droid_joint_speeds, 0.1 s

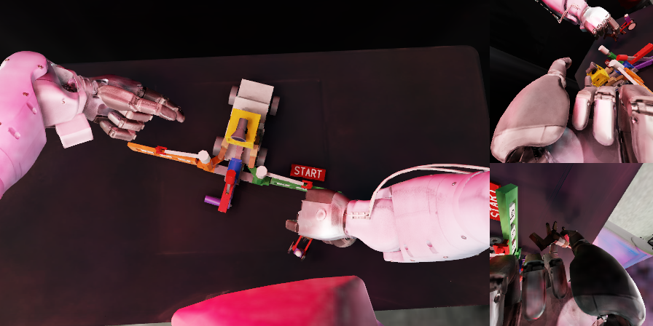R joints 135 -11 -85 126 -94 -38 -15, 270 -113 96, 0 -3 -100, -61 -79 2, 18, tips -49 -75 197, -46 -102 197, -28 -75 101, -8 -76 93, 11 -84 84. L joints 111 -32 -51 59 29 54 -23, 474 120 251, -55 -84 -3, 23 -11 -97, 47, tips -52 67 197, -51 125 197, -28 79 97, -7 80 91, 12 87 82. Camera 240 24 946, 20 -2 -98, -11 -99 0

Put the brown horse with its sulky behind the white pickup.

[-0.14, 0.13, 0.11, -0.12, -0.11, 0.01, 0.02, 1.00, 0.000, 0.000, 0.000, 0.000, 0.000, 0.000, 0.000, 0.000, 0.000, 0.000, 0.000, 0.000, 0.000, 0.000, 0.000, 0.00, 0.00, 0.00, 0.00, 0.00, 0.00, 0.00, 0.50, 0.000, 0.000, 0.000, 0.000, 0.000, 0.000, 0.000, 0.000, 0.000, 0.000, 0.000, 0.000, 0.000, 0.000, 0.000]
